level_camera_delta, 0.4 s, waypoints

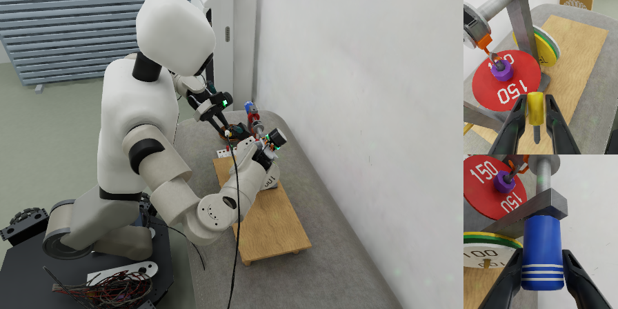R 97 567 665, 26 49 83, 74 -65 15, 31. L -13 595 781, 62 54 -58, -72 9 -69, 12. Camera 827, 0 66 75, 100 0 0

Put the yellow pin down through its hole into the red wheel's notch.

R500500500500500500469 L511490494494497491488
